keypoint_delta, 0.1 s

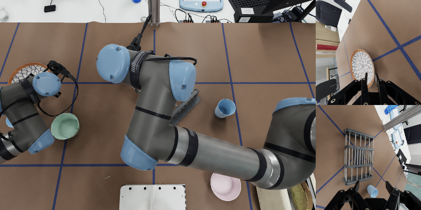R 41 554 305, 42 84 34, 57 -54 62, 88. L -518 720 353, -57 76 33, 66 65 -38, 30. Camera 791, 1 94 35, 100 -1 0

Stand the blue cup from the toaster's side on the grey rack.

R631478517462503450473544480 L500500500497497502503503498
